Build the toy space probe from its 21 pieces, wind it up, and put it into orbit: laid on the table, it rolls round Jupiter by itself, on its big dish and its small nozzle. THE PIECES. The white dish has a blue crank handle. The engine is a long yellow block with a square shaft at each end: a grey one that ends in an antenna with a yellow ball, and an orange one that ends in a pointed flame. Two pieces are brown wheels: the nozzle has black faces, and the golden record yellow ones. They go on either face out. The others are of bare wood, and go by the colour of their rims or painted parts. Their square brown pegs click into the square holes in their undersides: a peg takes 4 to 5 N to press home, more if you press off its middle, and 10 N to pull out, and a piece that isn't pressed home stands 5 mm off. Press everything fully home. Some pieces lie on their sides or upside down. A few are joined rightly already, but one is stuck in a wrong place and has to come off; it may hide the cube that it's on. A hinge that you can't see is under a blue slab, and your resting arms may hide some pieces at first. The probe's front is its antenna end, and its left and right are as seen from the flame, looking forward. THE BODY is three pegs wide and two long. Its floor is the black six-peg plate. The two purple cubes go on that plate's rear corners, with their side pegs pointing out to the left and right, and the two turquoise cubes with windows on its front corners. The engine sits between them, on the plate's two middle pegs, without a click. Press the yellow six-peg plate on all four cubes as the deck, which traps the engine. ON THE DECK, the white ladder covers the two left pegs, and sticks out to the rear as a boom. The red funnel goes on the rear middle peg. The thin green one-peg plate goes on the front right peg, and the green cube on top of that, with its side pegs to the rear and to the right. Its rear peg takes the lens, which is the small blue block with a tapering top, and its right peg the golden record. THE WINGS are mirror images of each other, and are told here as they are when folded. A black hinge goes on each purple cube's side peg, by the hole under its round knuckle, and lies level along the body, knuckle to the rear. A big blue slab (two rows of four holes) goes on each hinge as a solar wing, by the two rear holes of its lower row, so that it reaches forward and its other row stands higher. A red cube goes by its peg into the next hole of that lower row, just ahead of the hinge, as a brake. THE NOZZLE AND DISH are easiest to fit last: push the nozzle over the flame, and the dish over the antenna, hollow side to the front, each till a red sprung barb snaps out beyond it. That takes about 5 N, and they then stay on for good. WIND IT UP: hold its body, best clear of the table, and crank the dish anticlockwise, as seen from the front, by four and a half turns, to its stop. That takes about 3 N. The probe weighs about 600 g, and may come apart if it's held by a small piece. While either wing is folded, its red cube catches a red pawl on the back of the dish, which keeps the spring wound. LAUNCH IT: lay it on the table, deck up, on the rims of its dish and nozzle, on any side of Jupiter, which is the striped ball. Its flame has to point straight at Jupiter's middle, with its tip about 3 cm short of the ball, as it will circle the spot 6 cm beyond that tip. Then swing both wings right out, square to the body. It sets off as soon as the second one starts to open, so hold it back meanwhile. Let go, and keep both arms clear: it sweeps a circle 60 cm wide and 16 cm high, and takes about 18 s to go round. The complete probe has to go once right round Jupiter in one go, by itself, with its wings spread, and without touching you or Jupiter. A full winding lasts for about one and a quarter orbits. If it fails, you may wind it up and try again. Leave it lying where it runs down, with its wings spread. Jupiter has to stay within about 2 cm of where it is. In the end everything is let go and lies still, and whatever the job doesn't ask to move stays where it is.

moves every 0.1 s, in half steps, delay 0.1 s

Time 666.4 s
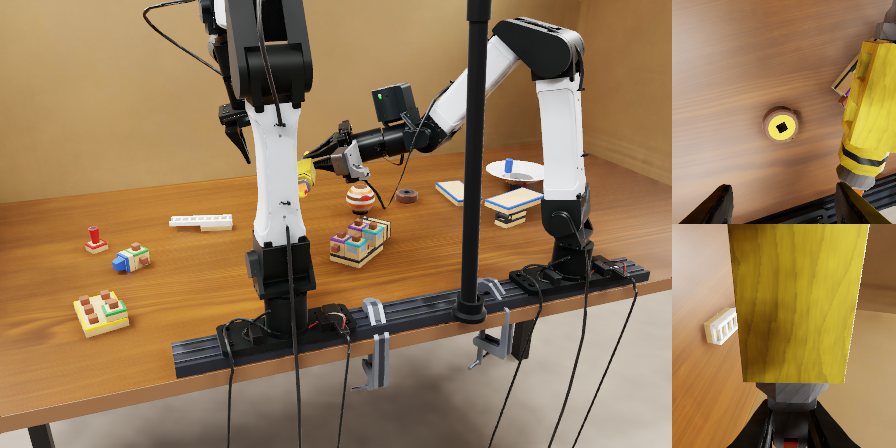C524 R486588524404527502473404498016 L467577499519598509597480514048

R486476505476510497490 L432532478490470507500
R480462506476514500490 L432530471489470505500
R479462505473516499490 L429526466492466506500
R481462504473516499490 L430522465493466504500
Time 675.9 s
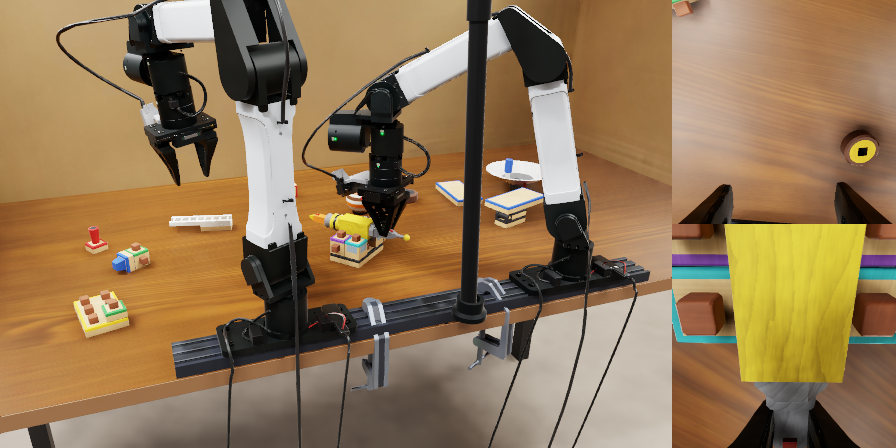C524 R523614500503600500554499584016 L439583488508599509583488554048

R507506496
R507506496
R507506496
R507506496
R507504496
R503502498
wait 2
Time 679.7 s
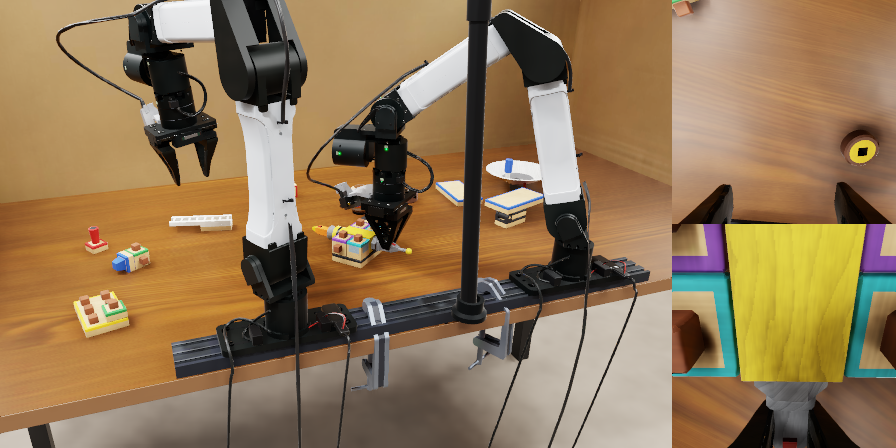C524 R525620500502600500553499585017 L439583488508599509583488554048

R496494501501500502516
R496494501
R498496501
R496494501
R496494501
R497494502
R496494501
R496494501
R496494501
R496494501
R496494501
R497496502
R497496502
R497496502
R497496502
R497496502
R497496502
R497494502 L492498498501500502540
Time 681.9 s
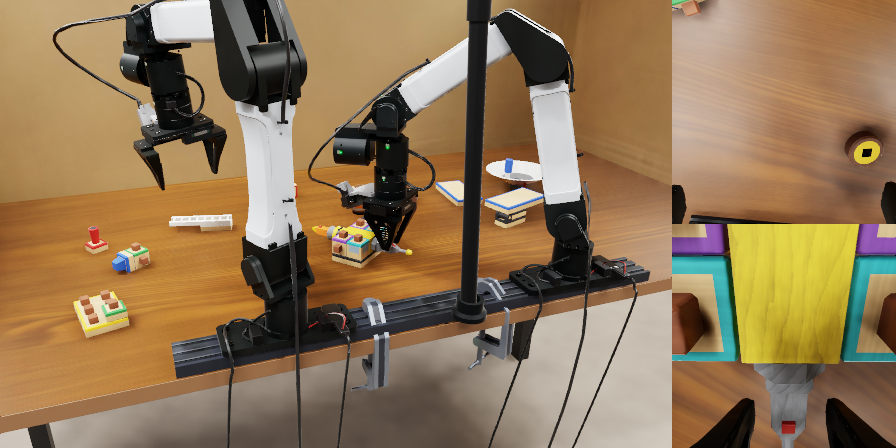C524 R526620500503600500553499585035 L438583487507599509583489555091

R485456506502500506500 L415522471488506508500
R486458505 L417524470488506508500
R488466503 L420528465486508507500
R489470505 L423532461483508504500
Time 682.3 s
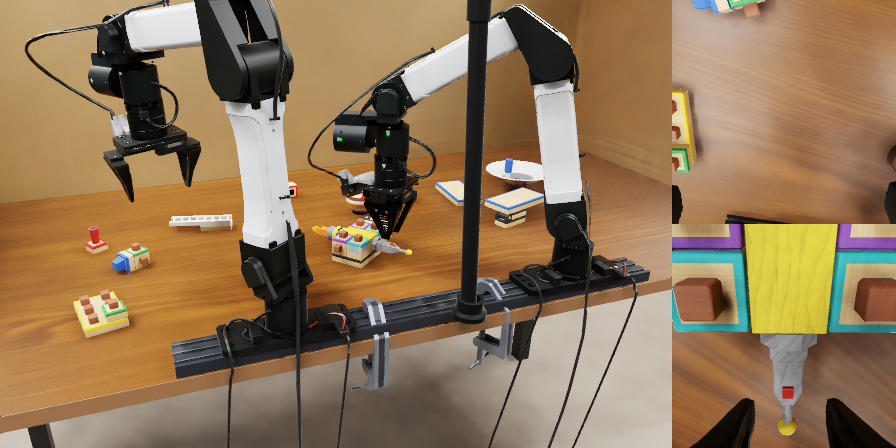C524 R525613500503600500553499585035 L426587481503600503582495557094

R489472505 L424538455482508502500
R489478505 L441528470488508501500
R489482505 L448530466487508499500
R491486504 L447536461489508498500
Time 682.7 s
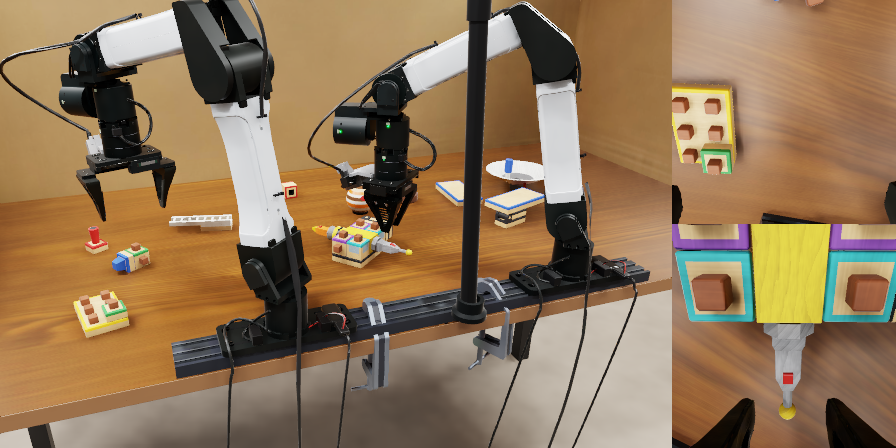C524 R525610500503600500553499585035 L417593474504600495583500556094

R491486504 L439548450485506496500
R491486504 L454538461488506496500
R491488504 L462542458486508493500
R491490504 L466542458487508492500
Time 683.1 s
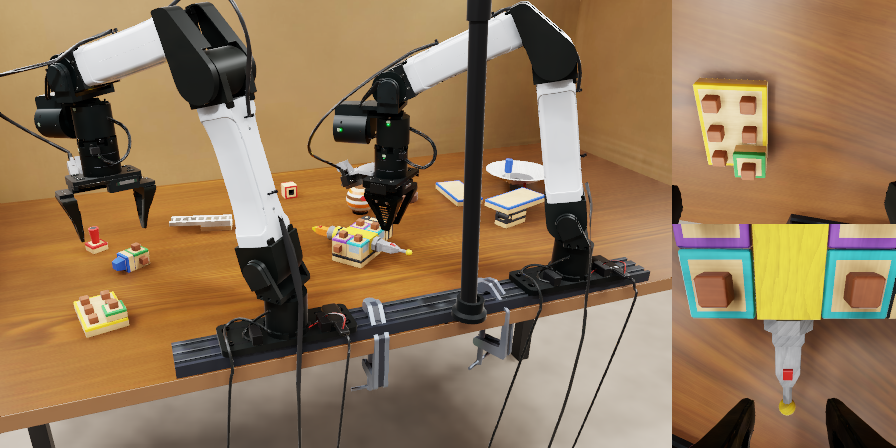C524 R525610500503600500553499585035 L411598468506599490583501556094

R491490504 L467550455488506489500
R491492504 L473544460489506491500
R491492504 L482538466492506491500
R491490504 L488534472492506491500
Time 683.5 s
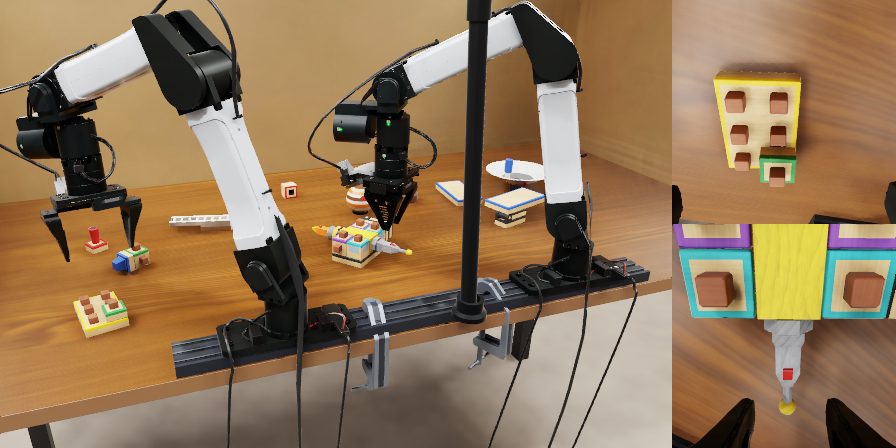C524 R525610500503600500553499585035 L406605461509598484584501555094

R491492504 L492536474492504491500
R491492504 L496536476493504490500
R491492504 L499534477493504490500
R491492504 L500532478493504490500
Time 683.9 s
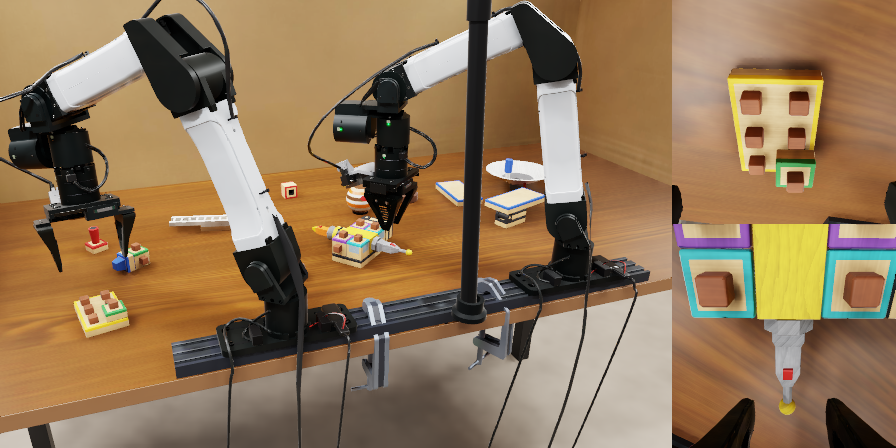C524 R525610500503600500553499585035 L404607458510598482584502554094

R491492504 L501532480495502489500
R492492503 L502532482495502489500
R494496502 L503530483495502489500
L504526488496502491500
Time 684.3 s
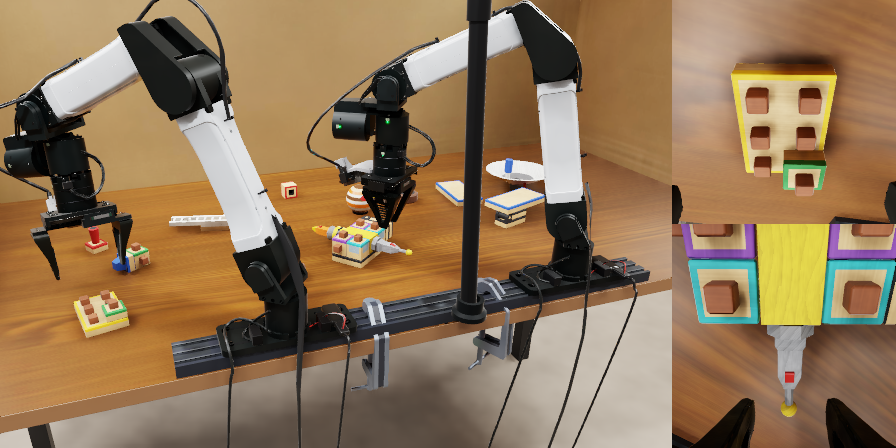C524 R524609500501600500553499585035 L404609456511597480585501553094

L505522489496502491500
L503520491497502492500
L503520491497502492500
L503518491497502492500
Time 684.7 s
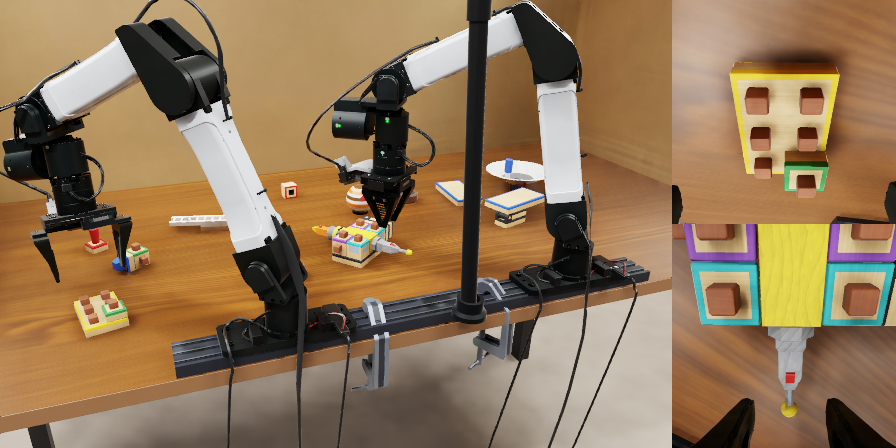C524 R524608500501600500553499585035 L404610456512597480585500553094

L504520492497502492500
L504520492497500492500
L504518492497500492500
L504518492497500492500
L503518493497500492500
L503518493497500492500
L503518493496500493500
L500518493497500495500
L500518493497500495500
L503518493498500494500
L503518493498500494500
L504518492497500492500
L504520492497500492500
L504522492497500492500
L506530491497500492500
L507536488497500492500
L510546486497500492500
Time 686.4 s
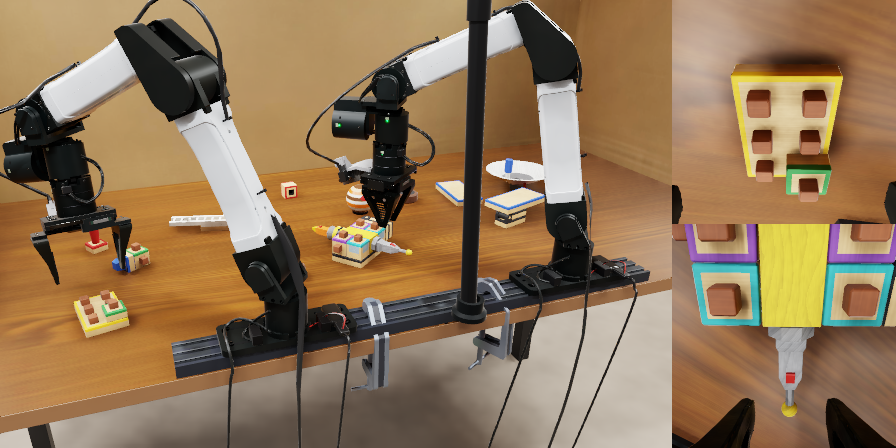C524 R524608500501600500553499585035 L404611456512597480585501553094

L510552483497500492500
L514556481496502491500
L514554481496502491500
L513544484496502491500
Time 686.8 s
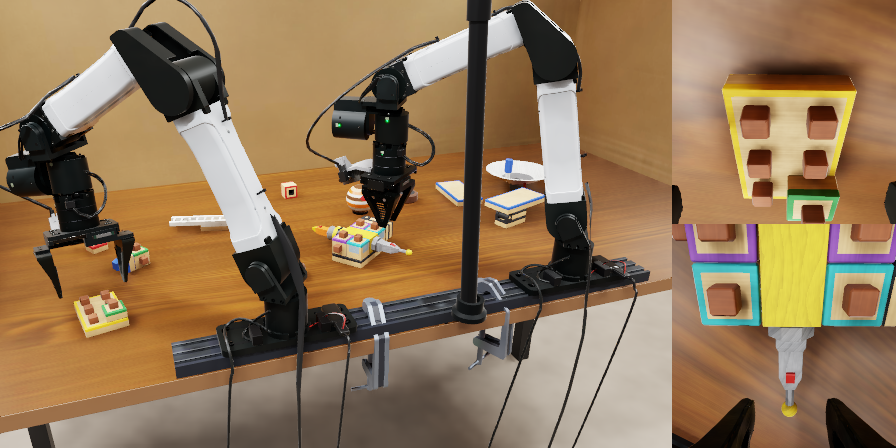C524 R524608500501600500553499585035 L405617454511597480585501553094

L512540485496502491500
L510538486497502492500
L510538486497502492500
L511534488496502491500
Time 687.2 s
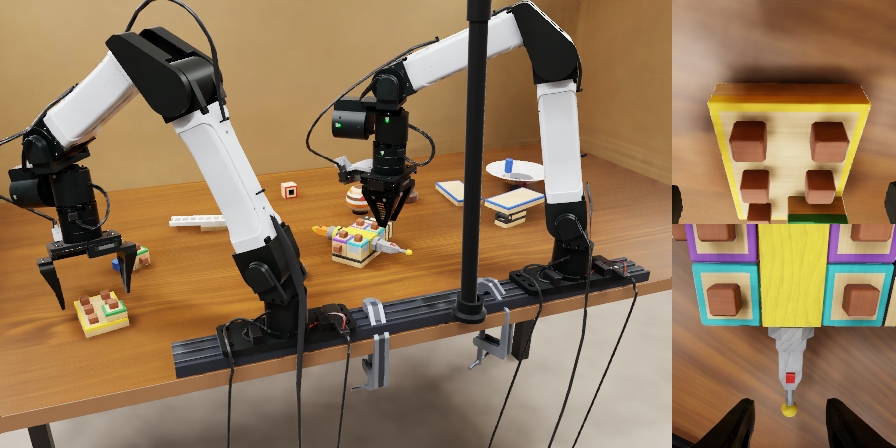C524 R524608500501600500553499585035 L405621453512597480585501553094

L511532488496500491500
L511534488497500492500
L511532488497500492500
L511528488497500492500
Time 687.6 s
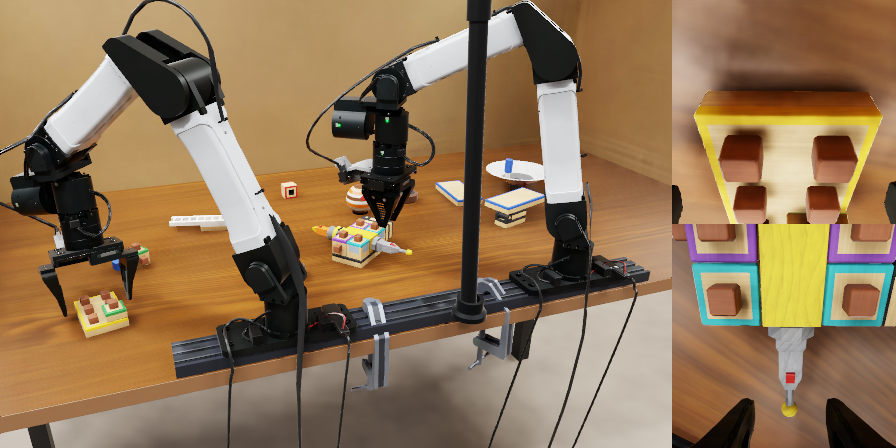C524 R524608500501600500553499585035 L406624453512597479585501553094

L509524489497502492500
L508522490497502492500
L508520490497502492500
L508520490497500492500
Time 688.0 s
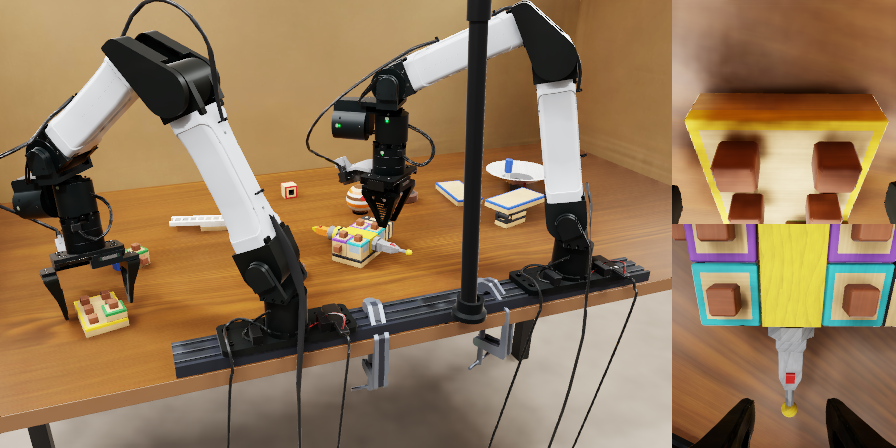C524 R524608500501600500553499585035 L406625453512597479585501553094

L508518490497500492500
L508518490497500492500
L506518491497500492500
L506520491497500492500
L506518491497500492500
L506518491496502493500
L506516491497502495500
L507516493498500494500
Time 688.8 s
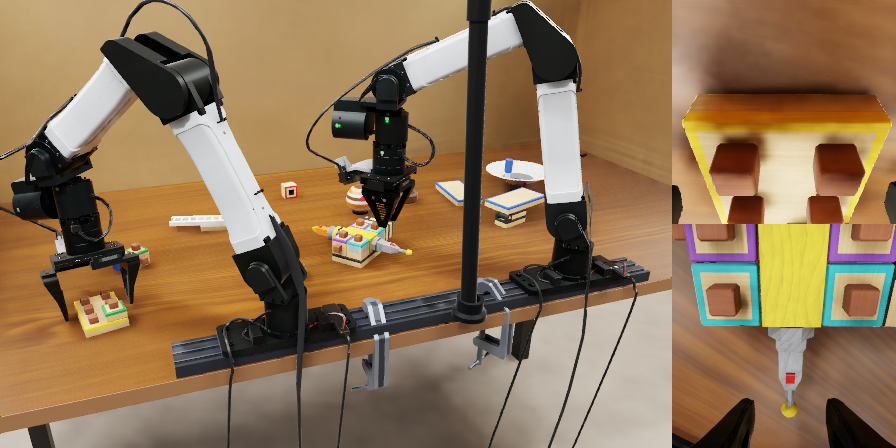C524 R524608500501600500553499585035 L406625452512597479585501553094

L507516493497500492500
L505514494498500494500
L505516494498500494500
L505516494498500494500
L507516493498500494500
L505514494498500494500
L507514493498500494500
L507514493498500494500
L509518492497502492500
L511522488498502489500
L511522488498502489500
L512522489496502491500
L510520490496502491500
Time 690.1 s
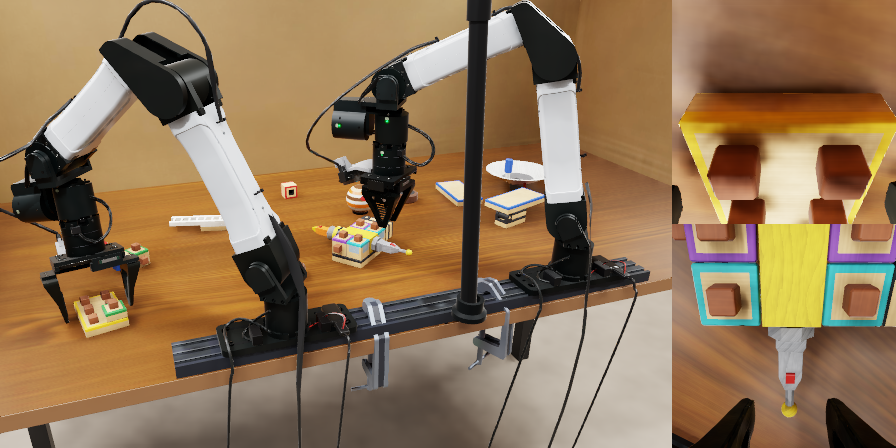C524 R524608500501600500553499585035 L406626452513597479585500553094

L509518492497502492500
L507518493497502492500
L507516493497502492500
L507516493497500492500
L507518493497500492500
L505518494497500492500
L505516494498500494500
L505516494498500494500
